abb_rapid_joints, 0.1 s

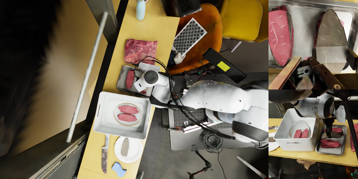R joints -24 21 1 -124 0 146 -100, 523 -226 131, 0 -1 -100, -97 23 0, 56. Camera 603 -141 1175, 0 -3 -100, -100 2 0
MoveAbsJ [-23.8,20.8,0.6,-123.8,-0.3,145.8,-99.8], vmax, fine, tool0;
g_MoveTo 56.2;

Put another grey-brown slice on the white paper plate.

MoveAbsJ [-23.1,11.8,0.7,-123.3,0.2,135.6,-95.0], vmax, fine, tool0;
g_MoveTo 34.6;
